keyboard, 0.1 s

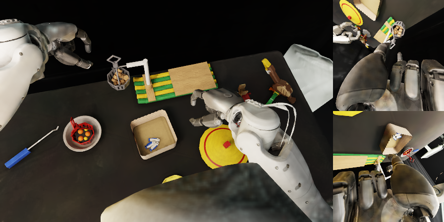R 86 644 291, -43 90 9, -11 4 -99, 42, tips -58 -64 202, -54 -116 202, -28 -75 100, -8 -78 94, 10 -86 82. L -216 515 399, 29 95 9, -22 -2 97, 35, tips -49 74 196, -47 118 196, -26 77 97, -6 80 93, 13 86 84. Camera 788, 0 91 42, 100 0 0

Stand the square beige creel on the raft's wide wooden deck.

R> a21 f9 s13 q5 l1 z2 L> z3
